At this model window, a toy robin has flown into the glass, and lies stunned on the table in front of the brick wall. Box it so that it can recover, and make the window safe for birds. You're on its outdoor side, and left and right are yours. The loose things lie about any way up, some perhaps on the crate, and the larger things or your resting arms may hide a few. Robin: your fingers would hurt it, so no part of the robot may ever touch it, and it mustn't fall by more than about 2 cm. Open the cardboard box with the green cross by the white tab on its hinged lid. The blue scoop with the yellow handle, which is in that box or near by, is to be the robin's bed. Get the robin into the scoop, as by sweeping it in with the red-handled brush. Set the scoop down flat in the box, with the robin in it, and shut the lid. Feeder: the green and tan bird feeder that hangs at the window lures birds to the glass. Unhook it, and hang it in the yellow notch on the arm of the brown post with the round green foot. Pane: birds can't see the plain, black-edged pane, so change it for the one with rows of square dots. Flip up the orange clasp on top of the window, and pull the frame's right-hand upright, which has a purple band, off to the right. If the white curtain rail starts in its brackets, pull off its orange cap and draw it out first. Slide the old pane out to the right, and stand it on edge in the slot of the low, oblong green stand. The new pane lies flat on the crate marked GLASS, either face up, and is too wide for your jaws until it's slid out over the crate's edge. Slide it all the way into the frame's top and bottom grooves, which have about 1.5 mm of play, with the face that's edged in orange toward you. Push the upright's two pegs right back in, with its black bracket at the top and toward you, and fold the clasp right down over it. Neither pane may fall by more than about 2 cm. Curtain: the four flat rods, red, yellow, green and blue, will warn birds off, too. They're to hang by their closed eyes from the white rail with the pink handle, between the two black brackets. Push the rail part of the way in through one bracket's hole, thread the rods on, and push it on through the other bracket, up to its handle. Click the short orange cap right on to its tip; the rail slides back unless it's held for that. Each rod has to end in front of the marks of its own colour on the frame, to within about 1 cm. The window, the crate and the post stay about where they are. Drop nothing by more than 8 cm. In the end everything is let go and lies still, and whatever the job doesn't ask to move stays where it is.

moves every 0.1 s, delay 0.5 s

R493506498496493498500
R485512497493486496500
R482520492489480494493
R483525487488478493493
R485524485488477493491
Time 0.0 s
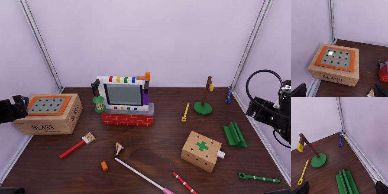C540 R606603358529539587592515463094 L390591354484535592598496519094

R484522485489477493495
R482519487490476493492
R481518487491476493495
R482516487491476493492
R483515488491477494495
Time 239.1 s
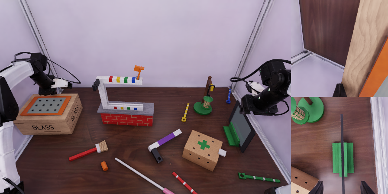C540 R605625372503591540600500492054 L377640427494591542514542411000

L502508495
L501508495
L502508495
L501508495
L501508495
L500507495
L500510497498500500500
L500513499499500500500
L500513494
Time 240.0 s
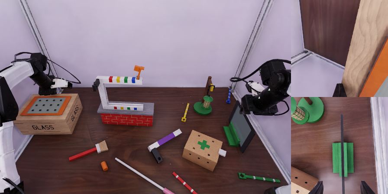C540 R605625372503591540600500492054 L377640427494590542514543411000

L501513489
L501513485
L503513480496501499500
L503513476494501498500
L504514472492501498500
L504514470491501497500
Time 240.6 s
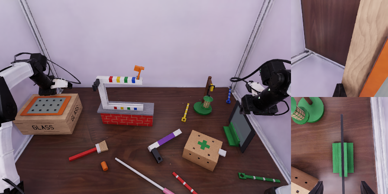C540 R605625372503591540600500492054 L377640427493589545514546412000

L503514469491501497500
L503514467491501497500
L503514467491501497500
L503514466491500497500
L502515465490500497500
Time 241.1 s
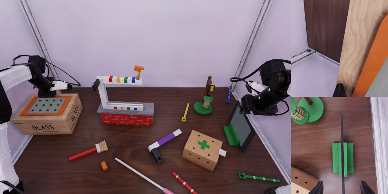C540 R605625372503591540600500492054 L378640424493587549513549414000

L502515464489500497500
L502516464489500497500
L502517463489499497500
L502517462488499497500
L501518462488499497500
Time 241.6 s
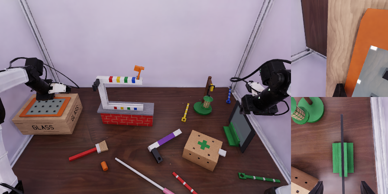C540 R605625372503591540600500492054 L378640418493586550512551415000

L500518465488499497500
L500518468488499498500
L499518469488499498500
L499518470488498498500
L499518469488498498500
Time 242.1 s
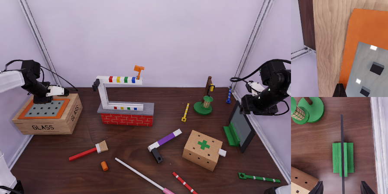C540 R605625372503591540600500492054 L378639412494586550512551415000

L499518469488498499500
L499518472488498499500
L499518475488498499500
L498518477488498499500
L498518478488498498500
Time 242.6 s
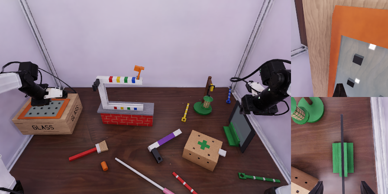C540 R605625372503591540600500492054 L378639409494586550512550414000

L499518478488498498500
L499518478488498498500
L498518478488498499500
L498518477488498499500
L502511491493500499500
L506504504497501500500
L508500509499502500500
L509502505496502499500
L510503499493502499500
L511493499494503499500
L511482498494504499500
L512476501494508499500
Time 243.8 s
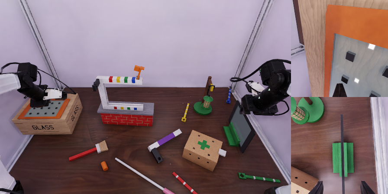C540 R605625372503591540600500492054 L378639407494587549512549414000

L511470507496512500500
L504474516496515499500
L500482520495516498500
L498490517495513498500
L498494515497511498500
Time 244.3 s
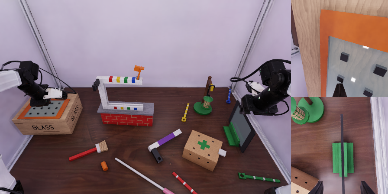C540 R605625372503591540600500492054 L379638405495590542512543410000

L499493512499509499500
L500488516502508499500
L500488518504507499500
L500489515504505499500
L499490514504504499500
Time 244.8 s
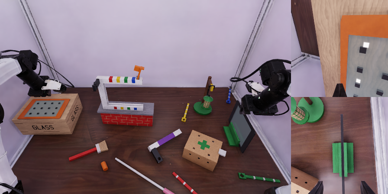C540 R605625372503591540600500492054 L379632411500593536498536407000

L498489514505503499500
L498488516506502499500
L498488517506502499500
L498489515506502499500
L500490513505502499500
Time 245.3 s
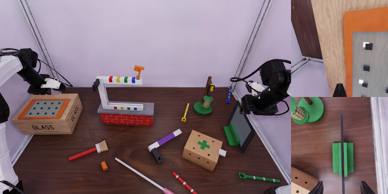C540 R605625372503591540600500492054 L378632414502594535493535406000

L500490510505502499500
L501490510505501499500
L500490510505501499500
L500490510505501499500
L500491509504501499500
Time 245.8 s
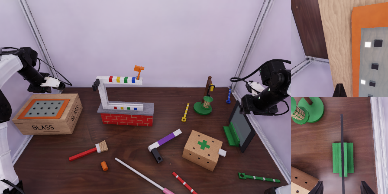C540 R605625372503591540600500492054 L377631417503593536491536407000

L500494506503501500500
L500498504
hold
hold
L499505506504500501500
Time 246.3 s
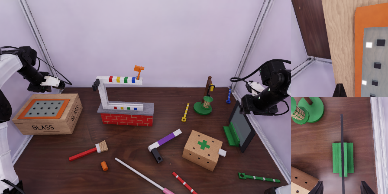C540 R605625372503591540600500492054 L378629419504592538491539408000

L498510511507500501500
L499519508505500501500
L500517503504500501500
L499506502504500501500
L500501501504500501500
L500496501505500501500
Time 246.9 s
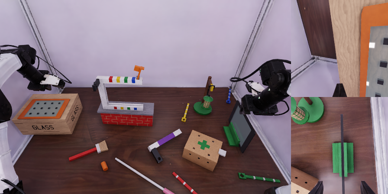C540 R605625372503591540600500492054 L377631420504591540490540409000

L500499500504500501500
L500498499
L500499499502500500500
L500502497500499500500
L500505495
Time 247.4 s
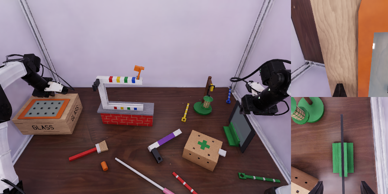C540 R605625372503591540600500492054 L377640421504592540490540409000

L501507493498499500500
L501509492
L501509492497500500500
L501509492497500500500
L501509492496500500500
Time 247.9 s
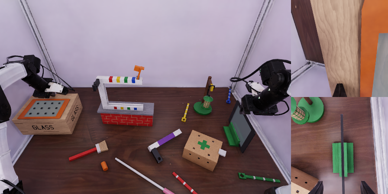C540 R605625372503591540600500492054 L377640421504591542490542410000

L501509492496499500500
L501509492496499500500
L501509492496499500500
L501509493496500500500
L501509493496500500500
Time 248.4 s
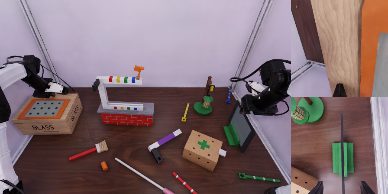C540 R605625372503591540600500492054 L377640422504590543490543410000

L501512494497500500500
L500515496498500500500
L500515491
L501515487
L501515482496500500500
L501515477494500500500
L501515474493500500500
L501515469492499499500
L501515465490499499500
L501515462489499499500
L501515462489499499500
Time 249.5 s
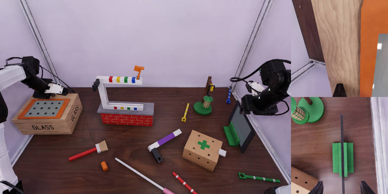C540 R605625372503591540600500492054 L377640422504588548490548413000

L502515461489499499500
L502515462489499499500
L502516461488500499500
L501516461488500499500
L501517462488500499500
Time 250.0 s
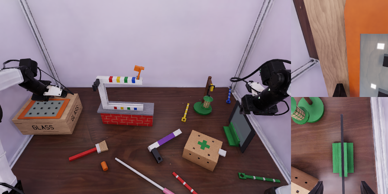C540 R605625372503591540600500492054 L377640417504587550490550414000

L502517463487499499500
L502517464487499499500
L502518464486499499500
L502518462486499499500
L501519463486498499500
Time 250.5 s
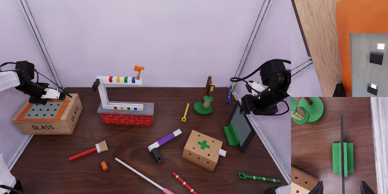C540 R605625372503591540600500492054 L377640413504586551490551415000

L501519465486498499500
L501519468486498499500
L501519470486499499500
L501520471486499499500
L501519472486499499500
